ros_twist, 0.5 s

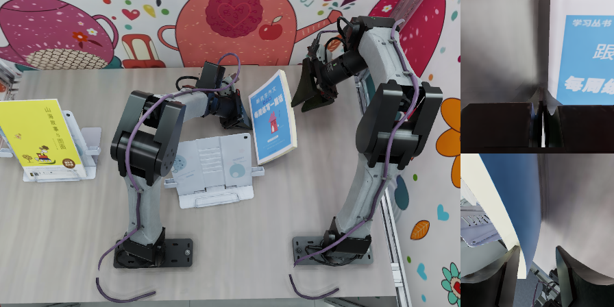R 368 -159 128, -6 68 -73, 1 -73 -68, 42. L 364 -33 12, 13 -72 -68, 1 -69 73, 0. Camera -23 28 810, 35 0 -94, -2 -100 -1

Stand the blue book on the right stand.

right_twist: {linear: {x: 0.000, y: 0.042, z: 0.016}, angular: {x: 0.36, y: 0.01, z: 0.00}}
right_gripper: {position: 0.044}
left_twist: {linear: {x: 0.000, y: 0.000, z: 0.000}, angular: {x: 0.00, y: 0.00, z: 0.00}}
left_gripper: {position: 0.000}
